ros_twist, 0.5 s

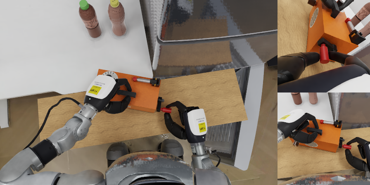R 216 -91 92, 50 76 -41, 82 -26 52, 16, tips -19 106 185, -18 136 193, -18 100 111, -38 101 108, -57 106 101. L 275 48 132, 0 -77 -63, 97 -16 19, 16, tips 9 107 186, 12 138 193, 12 102 112, 31 108 109, 50 113 101. Camera 117 22 891, 21 -1 -98, -5 -100 0

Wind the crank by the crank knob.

right_twist: {linear: {x: 0.021, y: -0.004, z: 0.011}, angular: {x: -0.01, y: 0.00, z: 0.01}}
right_gripper: {position: 0.000}
right_thumb: {thumb_x: 0.000, thumb_y: 0.000, thumb_z: 0.000}
right_index: {index_x: 0.000, index_y: 0.000, index_z: 0.000}
right_middle: {middle_x: 0.000, middle_y: 0.000, middle_z: 0.000}
right_ring: {ring_x: 0.000, ring_y: 0.000, ring_z: 0.000}
right_little: {little_x: 0.000, little_y: 0.000, little_z: 0.000}
left_twist: {linear: {x: 0.001, y: -0.001, z: 0.000}, angular: {x: 0.00, y: 0.00, z: 0.00}}
left_gripper: {position: 0.000}
left_thumb: {thumb_x: 0.000, thumb_y: 0.000, thumb_z: 0.000}
left_index: {index_x: 0.000, index_y: 0.000, index_z: 0.000}
left_middle: {middle_x: 0.000, middle_y: 0.000, middle_z: 0.000}
left_ring: {ring_x: 0.000, ring_y: 0.000, ring_z: 0.000}
left_little: {little_x: 0.000, little_y: 0.000, little_z: 0.000}
